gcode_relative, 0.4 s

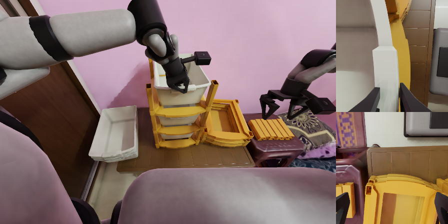R 349 -337 393, -26 1 -97, 0 100 1, 89. L 432 2 460, 15 -41 -90, -99 -8 -13, 18. Base. Camera 64 59 721, 69 1 -72, 0 -100 -1

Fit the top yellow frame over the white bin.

T1 G91 G1 X0.0 Y0.0 Z0.0 A0.0 B0.0 C0.0 S89.1
T2 G91 G1 X2.7 Y1.7 Z-1.5 A0.0 B-0.2 C0.6 S45.3
